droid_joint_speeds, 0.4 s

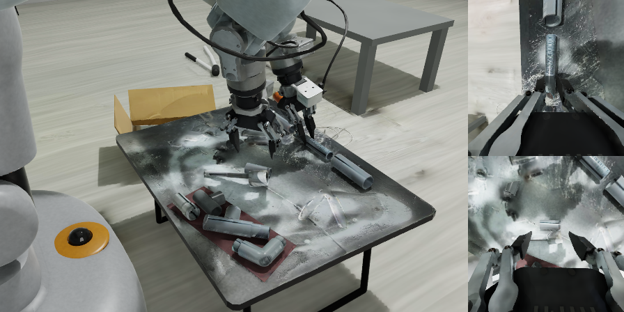R joints 40 69 -96 99 136 -29 37, 471 -8 328, 22 14 -96, 58 -82 1, 71. L joints -30 -79 103 -51 -59 12 36, 654 38 278, 20 -28 -94, -98 2 -21, 20. Camera 28 -651 823, 44 72 -54, 85 -52 0

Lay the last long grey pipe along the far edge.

[-0.01, 0.00, 0.00, -0.01, 0.00, 0.00, 0.00, 0.22, 0.00, 0.00, 0.00, 0.00, 0.00, 0.00, 0.00, 0.92]
